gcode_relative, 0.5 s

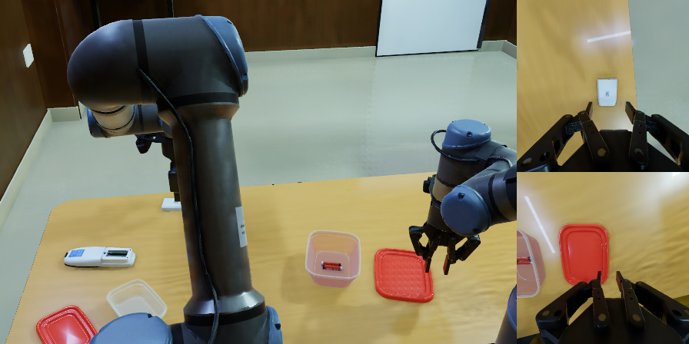R 279 -281 57, 0 0 -100, -31 -95 0, 32. L 661 239 45, 0 0 -100, 99 -17 0, 66. Camera -482 200 775, 85 -12 -51, -14 -99 0

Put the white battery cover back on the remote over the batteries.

T1 G91 G1 X0.0 Y0.0 Z0.0 A0.0 B0.0 C0.0 S31.5
T2 G91 G1 X1.1 Y14.8 Z-27.7 A0.0 B0.0 C0.0 S66.4
